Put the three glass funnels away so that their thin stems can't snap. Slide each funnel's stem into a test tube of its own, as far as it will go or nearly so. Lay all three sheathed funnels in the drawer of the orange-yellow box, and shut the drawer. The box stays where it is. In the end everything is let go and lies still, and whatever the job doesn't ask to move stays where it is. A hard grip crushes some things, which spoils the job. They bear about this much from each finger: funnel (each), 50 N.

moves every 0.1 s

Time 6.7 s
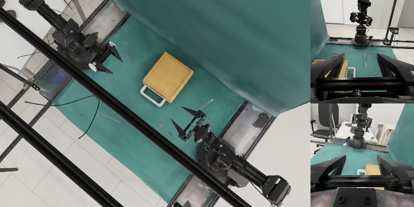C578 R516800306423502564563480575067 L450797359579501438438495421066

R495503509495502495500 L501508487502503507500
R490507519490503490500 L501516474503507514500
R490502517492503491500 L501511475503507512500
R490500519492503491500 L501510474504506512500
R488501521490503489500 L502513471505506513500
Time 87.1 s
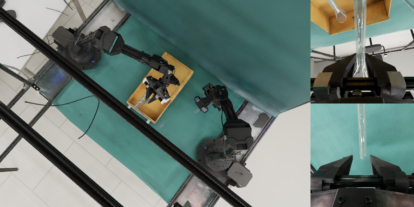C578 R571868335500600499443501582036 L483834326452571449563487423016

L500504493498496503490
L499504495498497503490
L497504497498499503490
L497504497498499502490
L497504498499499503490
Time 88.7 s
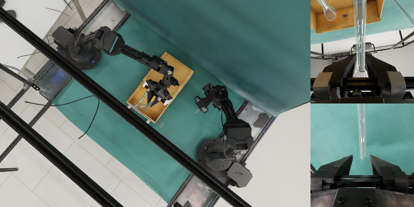C578 R571868335500600499443501582036 L485835321457567440573486433016

L509501492498493500490
L508501493498494500490
L508501494498494500490
L507500495499495500490
L505501497499496499490
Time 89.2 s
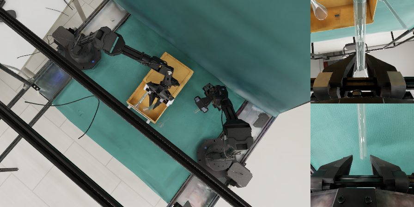C578 R571868335500600499443501582036 L488835319462566435578485439016

L503502499
L502502500
L501500499
hold
L501499500
hold
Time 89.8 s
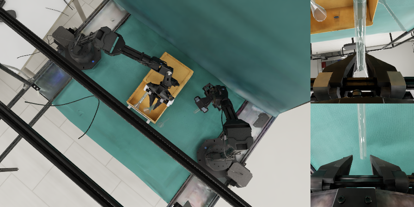C578 R571868335500600499443501582036 L488837319463566434579485441016

hold
hold
hold
hold
L502512502504500497490
L504525504508499494490
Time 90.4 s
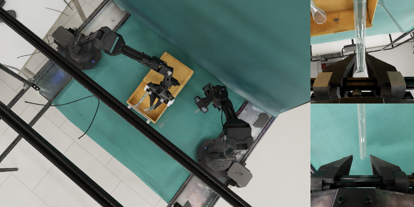C578 R571868335500600499443501582036 L489839319465568435579484441016

L504536506512498492490
L503540506514498490490
L504540509516499489490
L506538512517499488490
L505523509511499491490
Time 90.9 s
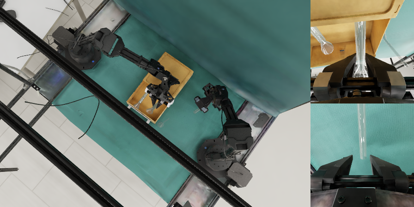C578 R571868335500600499443501582036 L493856324479584450579485441016

L505521509512499491490
L505521510514498490490
L503515506511499491490
L501513501511500490490
L499512498513499489490
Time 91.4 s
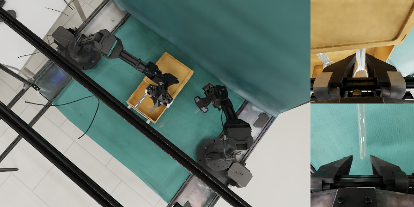C578 R571868335500600499443501582036 L495866328491593465580486441016

L498508497511500490490
L496506495509500491490
L496504495508500492490
L496503495508500493490
L495502494507500494490
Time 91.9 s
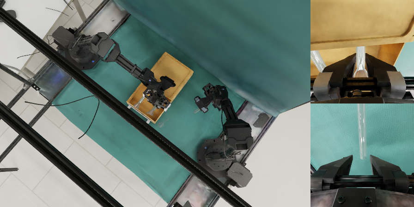C578 R571868335500600499443501582036 L494871327501598478580486441016

L495502494506500494490
L496502494506501494490
L495502494506501495490
L497499495504501496490
L498498497502501497490
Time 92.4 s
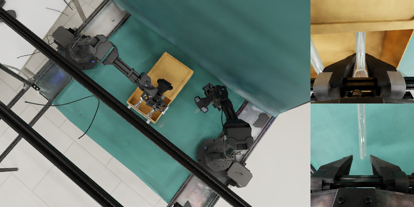C578 R571868335500600499443501582036 L492873326506599485579486440016

L500497499
L501496499
L500496499
L500496499
L500496498
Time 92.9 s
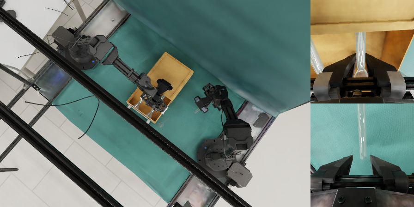C578 R571868335500600499443501582036 L492873326507599486579486440016

L500496498
L500496498
L500496499
L501498499
hold
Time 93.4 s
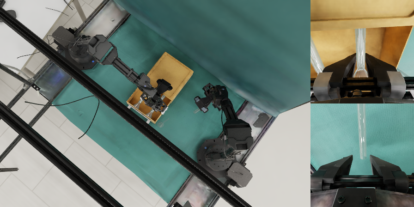C578 R571868335500600499443501582036 L492872326508599486579485440016

L500499499500501500514
L501499500500500500511
L501500500500500500509
hold
hold
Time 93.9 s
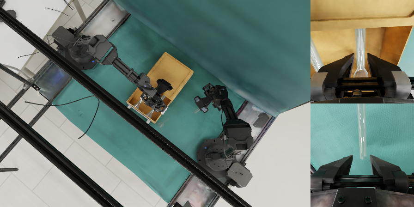C578 R571868335500600499443501582036 L492872325508599485579485440026

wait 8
R499503500
R498506500500499500500
R498505500
R498507499
R497509498499498500500
R498508497
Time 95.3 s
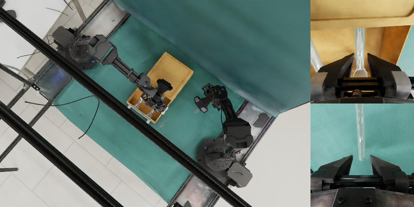C578 R571870336500600499443501582036 L492872325508599485579485440026

R497508497
R497508497
R497507498
R498508498
R499509498
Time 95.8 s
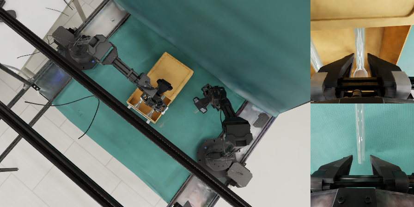C578 R570872336500600499442501582036 L492872325508599485579485440026

R499509498
R501508498
R502508498
R502508497
R501508497
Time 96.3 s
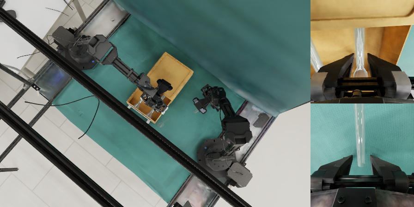C578 R570875336500600499442501581036 L492872325508599485579485440026

R501507498
R501507498
R501507498
R501507498
R500500500500500500500
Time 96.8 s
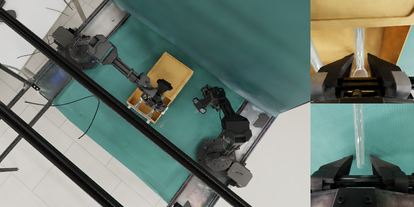C578 R570876336500600500442500581035 L492872325508599485579485440026

hold
R500500499
hold
R500500500500500500465
R500500500500500500465
R500500500500500500479
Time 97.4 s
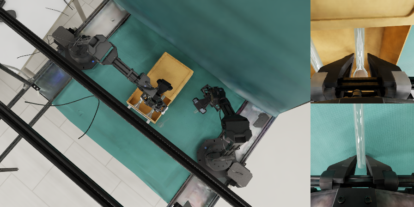C578 R570876336500600500442500581016 L492872325508599485579485440026

R500500500500500500485
R500500500500500500485
R500500500500500500485
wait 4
R500497500502504500490 L499493501
R500494500505508499490 L498486502
R499489499509514499490 L497479503
R497485498511517499490 L498471503500500499500
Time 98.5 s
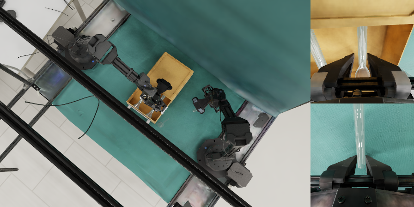C578 R571874336502600505453496588016 L491870326506599487579487440026

R493482497512517499490 L491464508501500499500
R491481496512516499490 L484460512
R493486497509510500490 L486469511500500499500
R493489497508509500490 L482474514501501500500
R494489497509511501490 L476476519
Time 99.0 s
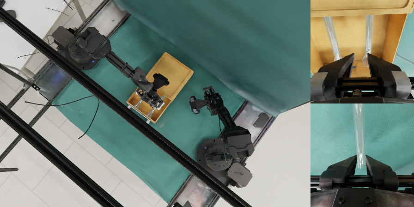C578 R568868334506598518474484595016 L485859331506599488578488439026

R492487496509511501490 L472473522502500501500
R491488496509511501490 L470474523
R491488495509511502490 L468476524502500501500
R491489496510510502490 L468478524
R491489496510510502490 L468481525502500501540
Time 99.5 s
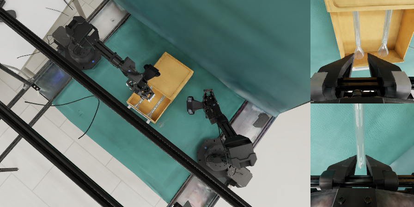C578 R565864332509595530493471595016 L473849340505599490578490438032

R490489495510511502490 L467482526502501501540
R490489495509510502490 L467484526502500501528
R489490495509509503490 L466486526502500501509
R490490495510510503490 L465487526
R490491495510510503490 L466488525502500502500
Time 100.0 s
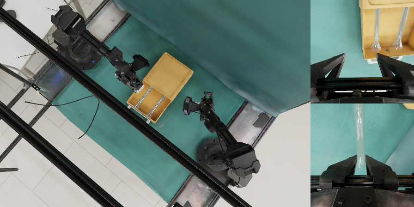C578 R561859329512590541512458590016 L460841350504600492577492437065

R489491495510510504490 L466490526503500502500
R489491494509510504490 L465491527503500502500
R489491495509509504490 L466492526503500502500
R489491494510509504490 L465494527503500502500
R489491494510509505490 L464495527503500503500
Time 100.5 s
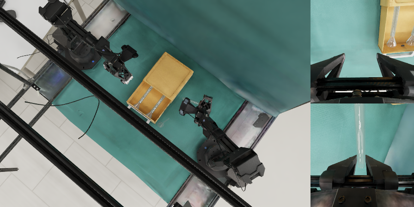C578 R557855327515585551531447579016 L446835360503600494576494436065

R490491494509508504490 L467497525503500503500
R488490494511510505490 L468500525504500503500
R486490492513512507490 L468501525504500503500
R484488491514512508490 L473506521504500503500
R484488491514512508490 L479510517503500503500
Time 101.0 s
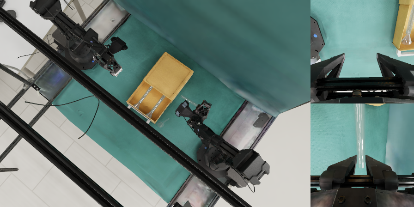C578 R551851323518576563551438560016 L434833369502600496576496435065

R485488491515512508490 L488511510503500503500
R485488491515511509490 L493509506503499503500
R484488491515510510490 L496507504502499502500
R484489492515511510490 L497507504502500502500
R484490491515510509490 L497507503502500502500
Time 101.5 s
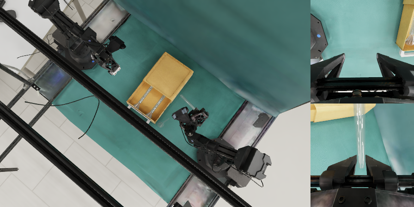C578 R545846319520563575571438533016 L432833370502600497576497435065

R484489492515510510490 L497507503502500502500
R482488492516509511490 L498506503502500502500
R481488493516509512490 L499504502
R479487492517508512490 L500502501
R480487492517508513490
